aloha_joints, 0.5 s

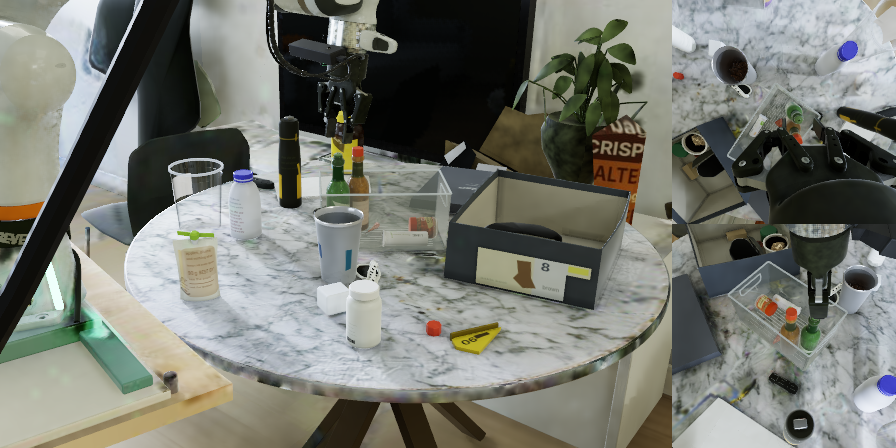R joints 9 26 0 -101 2 121 7, 613 104 213, -15 1 -99, -1 100 1, 52. Camera -216 -1016 596, 55 75 -38, 81 -59 0
[0.160, 0.459, -0.004, -1.763, 0.040, 2.116, 0.127, 0.59]

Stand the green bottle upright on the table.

[0.163, 0.539, 0.001, -1.745, 0.041, 2.177, 0.132, 0.59]
